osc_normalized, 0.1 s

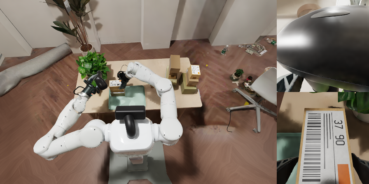R 509 133 150, -4 57 -82, 100 6 0, 81. L 445 263 345, 84 -53 10, -20 -49 -84, 49. Camera -199 -46 1256, 49 1 -87, 0 -100 -2

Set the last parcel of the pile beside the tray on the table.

[0.006, -0.053, 0.054, 0.000, 0.000, -0.006, -1.00, 0.000, 0.000, 0.000, 0.000, 0.000, 0.000, 0.89]
